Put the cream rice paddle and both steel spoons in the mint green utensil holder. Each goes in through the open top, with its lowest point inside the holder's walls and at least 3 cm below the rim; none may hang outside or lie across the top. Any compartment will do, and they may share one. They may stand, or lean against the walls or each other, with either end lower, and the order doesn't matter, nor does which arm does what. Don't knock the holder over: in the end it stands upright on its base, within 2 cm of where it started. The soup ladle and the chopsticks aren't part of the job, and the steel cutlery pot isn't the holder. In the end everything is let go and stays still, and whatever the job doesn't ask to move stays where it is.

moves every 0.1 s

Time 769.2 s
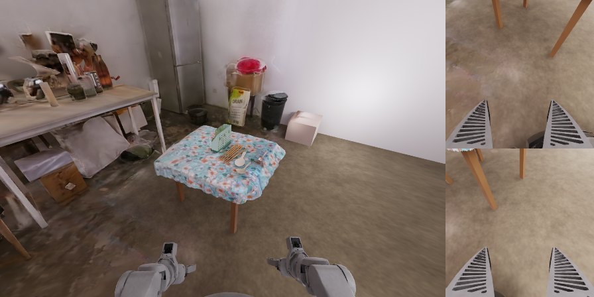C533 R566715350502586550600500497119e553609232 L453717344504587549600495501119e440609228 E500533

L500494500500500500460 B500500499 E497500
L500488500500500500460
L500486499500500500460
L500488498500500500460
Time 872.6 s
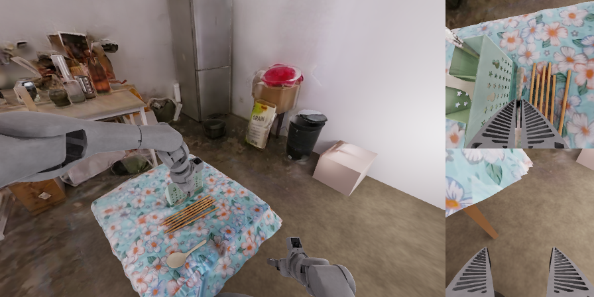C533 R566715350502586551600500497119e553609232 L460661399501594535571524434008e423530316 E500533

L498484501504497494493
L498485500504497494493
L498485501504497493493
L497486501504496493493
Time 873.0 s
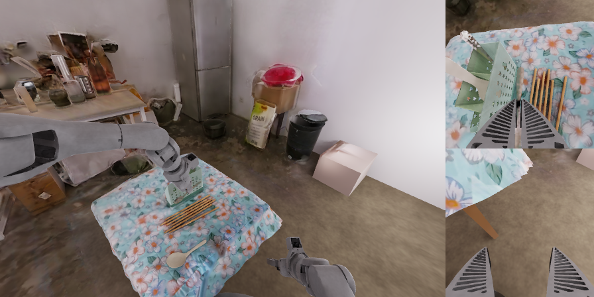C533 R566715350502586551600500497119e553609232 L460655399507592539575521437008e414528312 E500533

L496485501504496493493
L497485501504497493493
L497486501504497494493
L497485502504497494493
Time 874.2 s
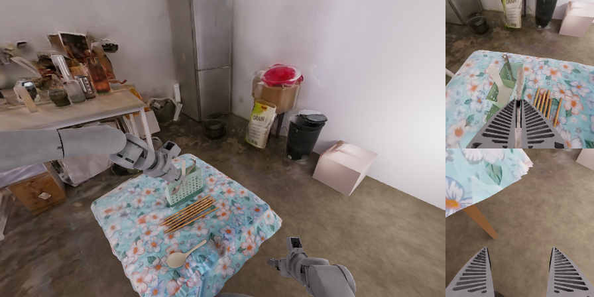C533 R566715350502586551600500497119e553609232 L455638400524580554586508450008e393526294 E500533

L496489502503497493493
L494489504503497493493
L494489504503497493493
L493489504504497493493
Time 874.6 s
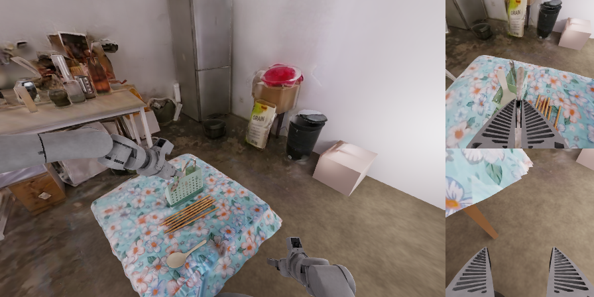C533 R566715350502586551600500497119e553609232 L453632402530575560589501455008e389526288 E500533

L493489504504497493493
L493490504503497494493
L493491505504497494493
L493491506504497493493
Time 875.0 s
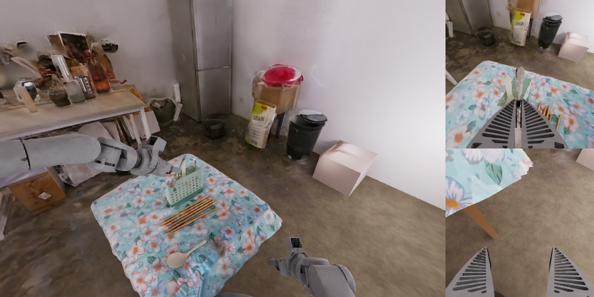C533 R566715350502586551600500497119e553609232 L450627404533569565591495458008e386526284 E500533

L491492506503497493493
L490491507503497493493
L490491507504496494493
L489493507504496493493
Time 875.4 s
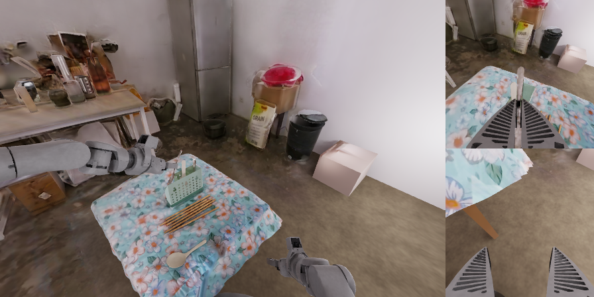C533 R566715350502586551600500497119e553609232 L447623407536562569592489462008e384527280 E500533

L490494507504497492493
L488495508504496493493
L488495508504496493493
L491497505502497494493
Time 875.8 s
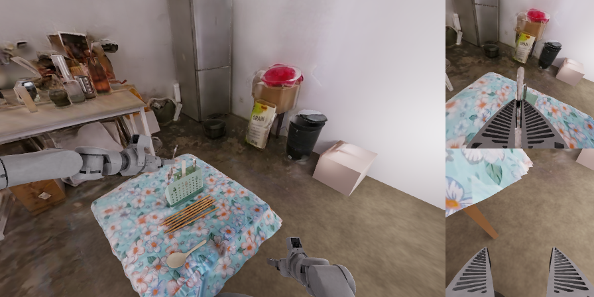C533 R566715350502586551600500497119e553609232 L443620410539554574592482465008e383529278 E500533

L489500506503497494493
L488500508504496492493
L486502508505495491493
L489502506504496493493
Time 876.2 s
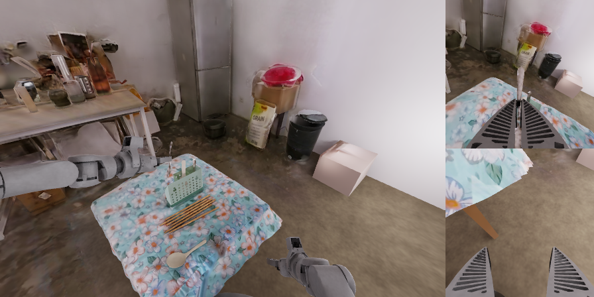C533 R566715350502586551600500497119e553609232 L439619413540546579591474469008e383531278 E500533

L490506505504497492493
L490509506505496491493e504511509
L489513506505495491493e506514512
L494500509505497494493
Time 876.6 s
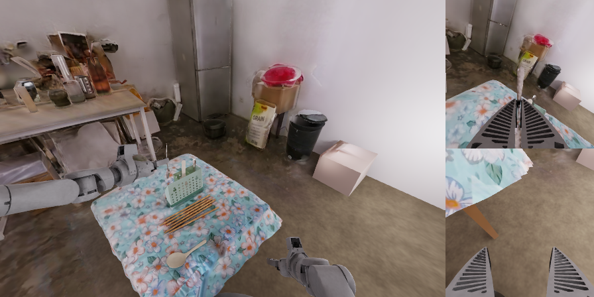C533 R566715350502586551600500497119e553609232 L435623415540537584590465472008e385535280 E500533

L498506503502499497493
L500516497
L501517497
L501517497
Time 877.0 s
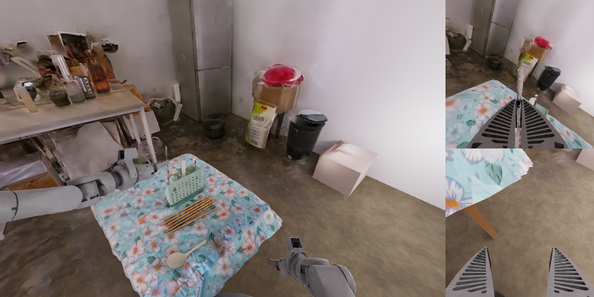C533 R566715350502586551600500497119e553609232 L435626415540535585589464472008e386538282 E500533

L501517497
L500516497
L501516497
L501516496
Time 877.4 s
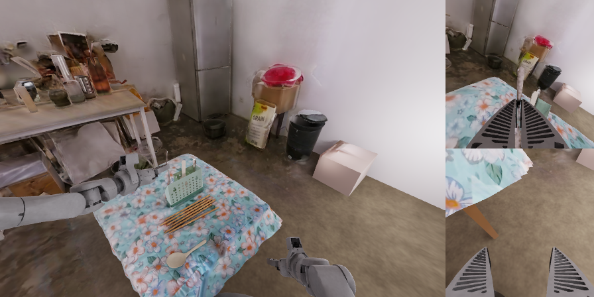C533 R566715350502586551600500497119e553609232 L435632415540535585589464472008e387541284 E500533

L501517496
L500517497
L500516497
L501515496
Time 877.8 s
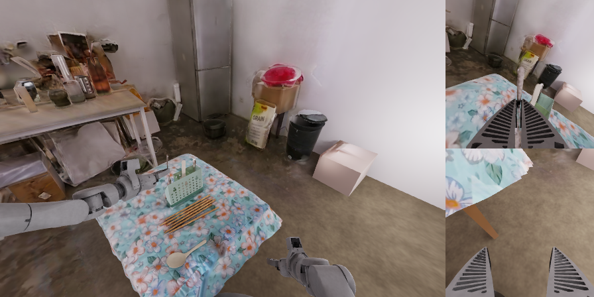C533 R566715350502586551600500497119e553609232 L435637414540535585589464472008e389544285 E500533

L501511497
L501510497
L500510498
L500511498e505504507
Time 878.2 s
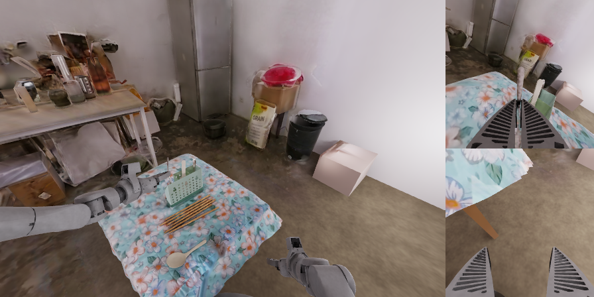C533 R566715350502586551600500497119e553609232 L435642412540535584589463473008e390546287 E500533

L501510498
L502501502
L501502501
L500506499
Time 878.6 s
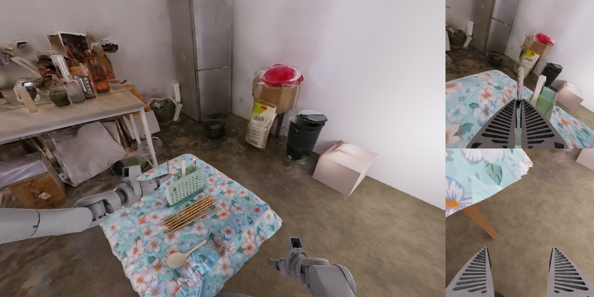C533 R566715350502586551600500497119e553609232 L435644413540535585589464473008e391548288 E500533

L500507498
L500507498
L500506498
L501506498
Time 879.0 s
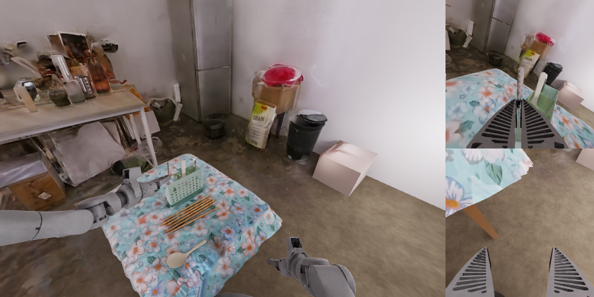C533 R566715350502586551600500497119e553609232 L435646412540535585589464473008e392549289 E500533

L501505499
L501505499
L500504498
L500504498
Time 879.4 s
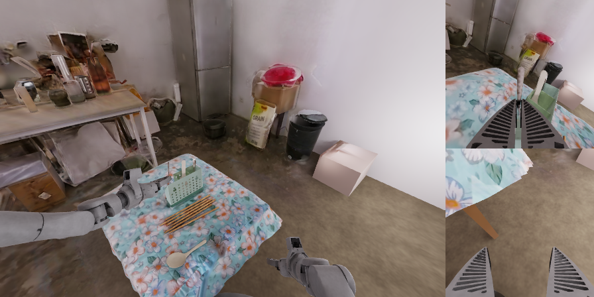C533 R566715350502586551600500497119e553609232 L435647412540535585589464473008e392550289 E500533

L500504499
L500504499
L500503499
L500503498
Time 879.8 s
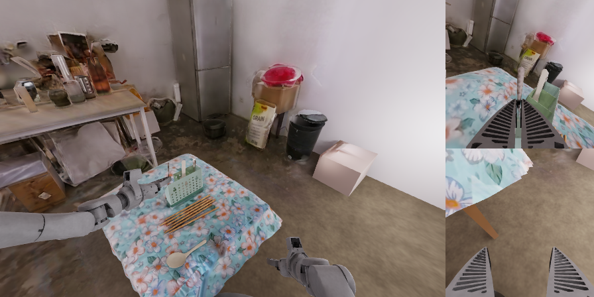C533 R566715350502586551600500497119e553609232 L435648412540535585589464473008e393550289 E500533

L501503498
L501504499
L500504499
L500504499
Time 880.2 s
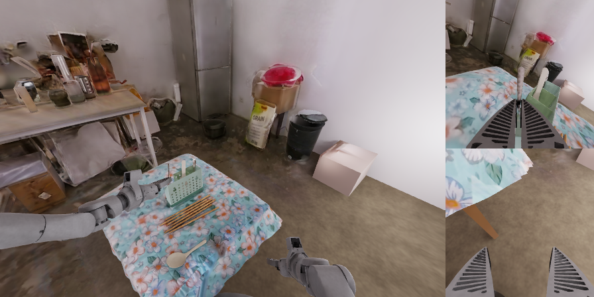C533 R566715350502586551600500497119e553609232 L435649412540535585589464473008e393551290 E500533

L500504498
L500503499
L500502499501500500514
L501501499501500500514
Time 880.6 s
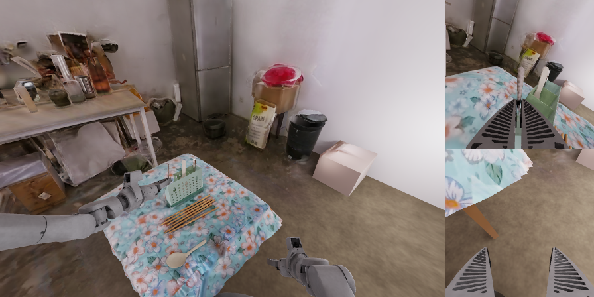C533 R566715350502586551600500497119e553609232 L435649412540534585589464473013e394552290 E500533

L501501499500500500512
hold
hold
hold
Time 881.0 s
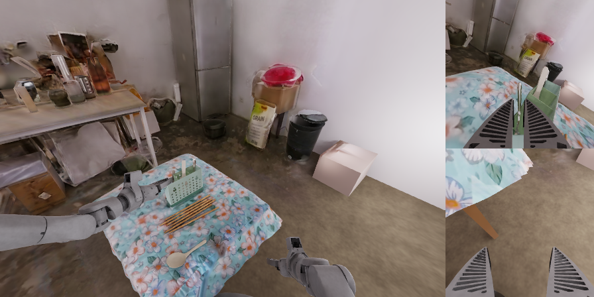C533 R566715350502586551600500497119e553609232 L435649412540534585589464472020e393552290 E500533

hold
hold
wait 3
L498496496
L496492492
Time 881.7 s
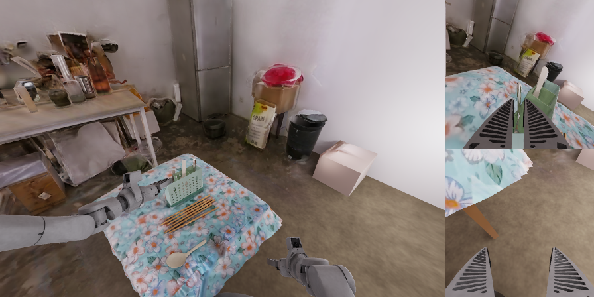C533 R566715350502586551600500497119e553609232 L435649410540534585589463473020e393551289 E500533

L495490491
L494489491
L494489490
L494489490
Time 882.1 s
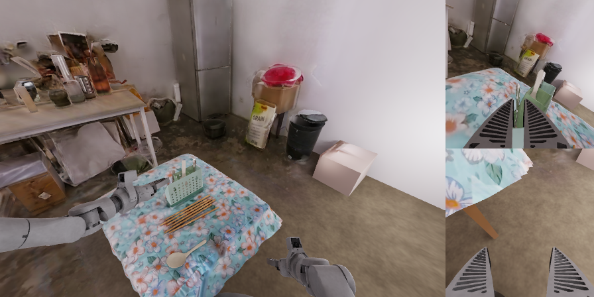C533 R566715350502586551600500497119e553609232 L433645407540534585589463473020e389548285 E500533

L496492493
L497490495
L498488496
L497485497
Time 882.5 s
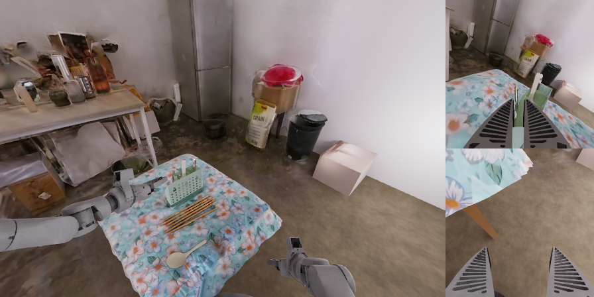C533 R566715350502586551600500497119e553609232 L432640404540535585589463473020e386544281 E500533

L497485497
L497488497
L498493498
L499498500
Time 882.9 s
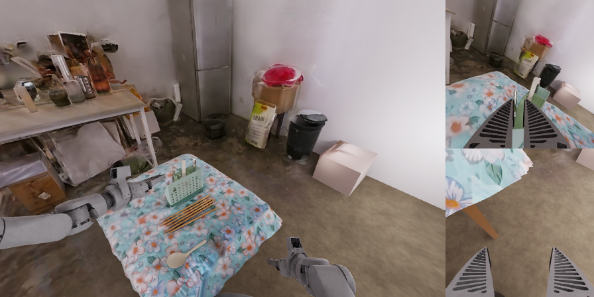C533 R566715350502586551600500497119e553609232 L431636403540534585589463473020e385541278 E500533

hold
hold
hold
hold
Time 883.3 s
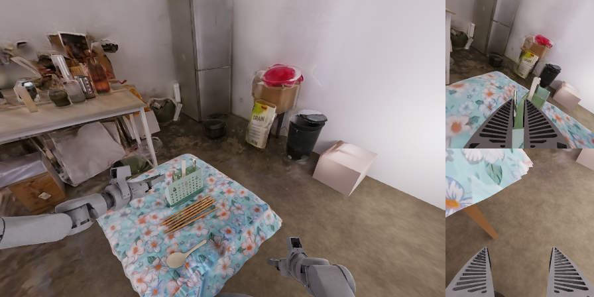C533 R566715350502586551600500497119e553609232 L431636403540534585589463473020e385541278 E500533

hold
hold
hold
hold
